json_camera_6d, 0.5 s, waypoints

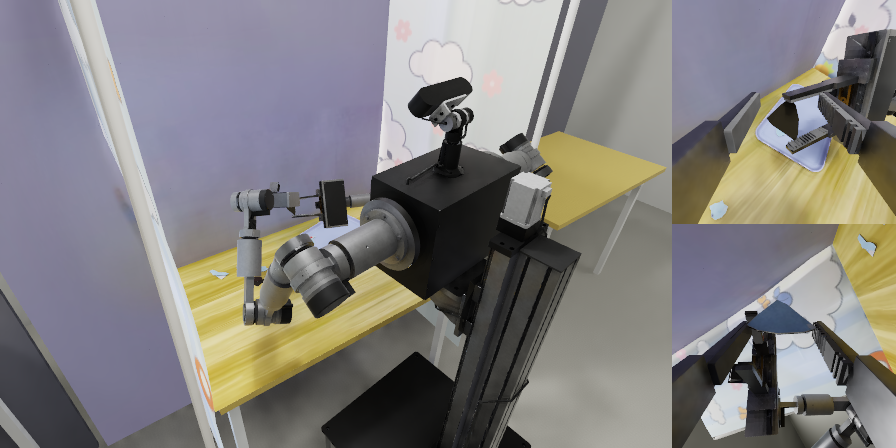R -137 -54 1346, -96 12 -25, 10 99 7, 50. L -156 -80 1321, 30 -8 95, 95 -2 -30, 47. Camera 940, 0 -83 -56
{"right": {"position": [-0.137, -0.054, 1.346], "rotation": [-0.256, -0.041, 0.966, 0.105, 0.992, 0.070], "gripper": 0.050}, "left": {"position": [-0.156, -0.080, 1.321], "rotation": [-0.040, -0.997, -0.071, 0.953, -0.016, -0.302], "gripper": 0.047}}

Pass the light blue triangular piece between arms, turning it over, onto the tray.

{"right": {"position": [-0.097, 0.037, 1.444], "rotation": [-0.262, -0.787, 0.559, 0.387, 0.445, 0.808], "gripper": 0.040}, "left": {"position": [-0.156, -0.080, 1.321], "rotation": [-0.041, -0.997, -0.063, 0.954, -0.020, -0.301], "gripper": 0.047}}
